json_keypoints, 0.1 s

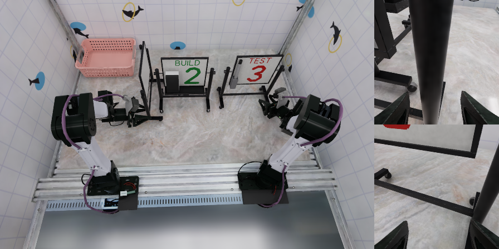R 364 -376 78, 87 41 -28, 42 -91 -2, 59. L 303 176 78, 20 -94 -26, -97 -22 4, 48. Camera -200 29 881, 48 -3 -88, -4 -100 2
{"right": {"points": [259.6, -424.9, 111.6, 347.4, -340.1, 79.1, 380.7, -411.8, 77.8]}, "left": {"points": [278.4, 289.5, 109.7, 269.6, 168.8, 79.6, 335.6, 183.7, 76.8]}}

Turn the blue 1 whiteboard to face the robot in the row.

{"right": {"points": [259.5, -424.9, 111.4, 347.3, -340.2, 78.9, 380.3, -411.2, 77.5]}, "left": {"points": [280.2, 288.8, 112.5, 272.7, 168.4, 81.4, 338.2, 183.4, 80.2]}}
